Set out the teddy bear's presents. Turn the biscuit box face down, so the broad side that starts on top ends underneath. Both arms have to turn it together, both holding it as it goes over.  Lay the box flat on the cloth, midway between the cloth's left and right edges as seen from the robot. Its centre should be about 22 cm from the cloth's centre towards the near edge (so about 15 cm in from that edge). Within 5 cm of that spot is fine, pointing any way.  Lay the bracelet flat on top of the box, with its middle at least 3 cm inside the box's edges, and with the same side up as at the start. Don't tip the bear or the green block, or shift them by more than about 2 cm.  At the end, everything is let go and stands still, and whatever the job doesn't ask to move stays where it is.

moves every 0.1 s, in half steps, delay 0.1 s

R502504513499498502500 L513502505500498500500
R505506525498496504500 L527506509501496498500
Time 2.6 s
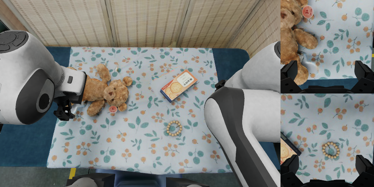C566 R566641294501600502494502400085e557558175 L440644301500600498493498400085e433557184

R513518561494488508486 L568516525502488496486
R520528594489482512486 L607526538505482496486
R528546632486474518476 L649540551504474493475
R529562660482470522485 L673552562504470493484
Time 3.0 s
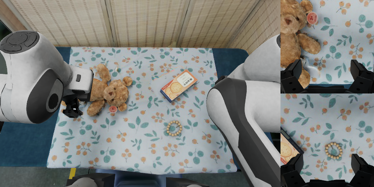C566 R568642300499600502499502400072e558555183 L448645303501600500498500400072e433556187

R530578676481468524473 L685564565502468492473
R530588683480468526481 L686570568500466491480
R531596686482468526475 L685578570501466489475
R531600686483466525484 L682582571500464487484
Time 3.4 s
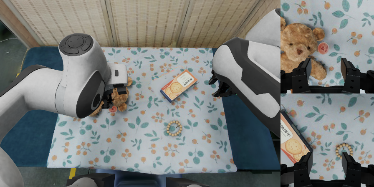C566 R572650321488599494513496401044e562550212 L473653311504600504512504401044e437552201

R531604681483464527470 L680590570500464487471
R531608674482464529479 L678596569498462486479
R530616667483462532480 L675608567498460486481
R534624663484460535489 L670616569498460486490
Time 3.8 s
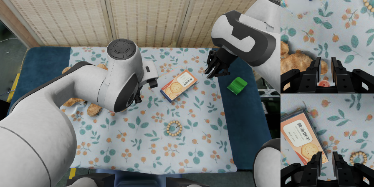C566 R576664345478596485529492405016e565558246 L499664320508599507529505404016e443550221

R531632647487460538493 L653626562500460487493
R526636636488460541500 L639632557499458484500
R518628609490462540500 L607626545499460484500
R512616585493466539500 L580616537498462486500
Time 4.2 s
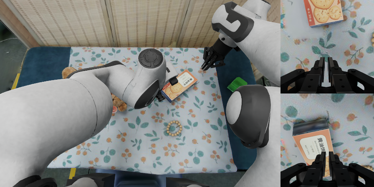C566 R581682363467591474547492412007e571579272 L520681327513599511547503412007e450555244

R507586560497474532500 L546590529501470489500
R502560539498480526500 L525564522502478492500
R499528527500488518500 L512536515502486496500
R497508519500492513500 L505514512503492499500
